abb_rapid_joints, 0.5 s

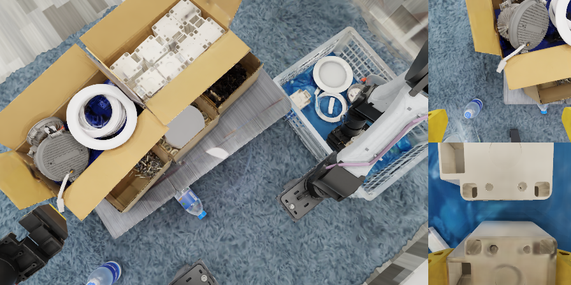R joints -73 139 44 -1 19 110, 16 -469 64, -34 1 -94, 3 100 0, 74. L joints 12 77 99 -84 5 12, 276 275 560, 47 1 -88, -1 -100 -2, 94. Camera 148 -3 996, 15 -11 -98, -61 -79 0
T_ROB_R: MoveAbsJ [-73.2,139.3,44.2,-1.1,18.6,109.5], vmax, fine, tool0;
T_ROB_R: g_MoveTo 73.8;
T_ROB_L: MoveAbsJ [12.2,77.4,98.5,-83.7,4.9,11.5], vmax, fine, tool0;
T_ROB_L: g_MoveTo 94.4;

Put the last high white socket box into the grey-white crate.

T_ROB_R: MoveAbsJ [-73.2,139.4,44.3,-1.7,18.6,109.5], vmax, fine, tool0;
T_ROB_R: g_MoveTo 88.2;
